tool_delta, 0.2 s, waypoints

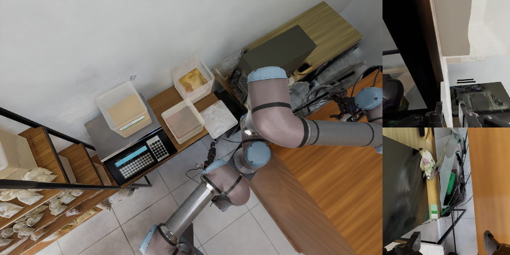R 655 890 373, -27 91 31, 41 40 -82, 88. L 140 1257 271, 17 3 98, 12 -99 1, 26. Camera 1268, 0 96 29, 100 0 0

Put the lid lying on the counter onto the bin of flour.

R500500500500500500500 L496496503497500490499
